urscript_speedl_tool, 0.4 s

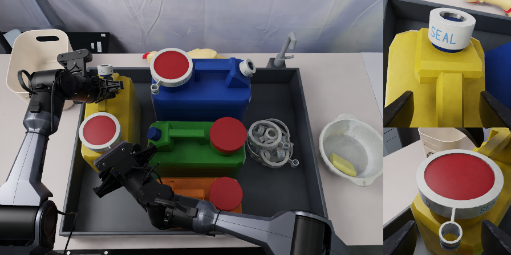R -179 679 243, -59 50 64, 74 0 68, 60. L -230 679 424, 15 87 47, 98 -20 6, 61. Camera 920, 1 91 42, 100 -1 0

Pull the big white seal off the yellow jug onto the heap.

speedl(in_tool([0.000, 0.000, 0.000, 0.00, 0.00, 0.00]), a=5) # right
rq_move(204) # right
speedl(in_tool([0.000, 0.001, 0.001, 0.01, 0.00, -0.01]), a=5) # left
rq_move(201) # left
